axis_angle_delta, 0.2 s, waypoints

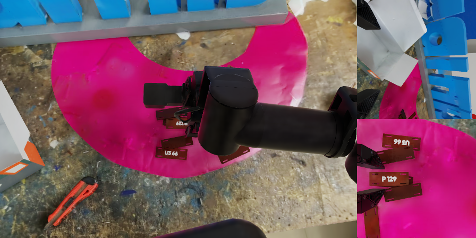R 386 -57 19, 4 16 -99, 99 -15 1, 38. L 262 446 297, 75 -31 -58, -38 -93 1, 103. Camera 148 -23 850, 29 -1 -96, -14 -99 -4

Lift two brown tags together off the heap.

right position: 0.0 0.0 -0.6; gripper: 1.8
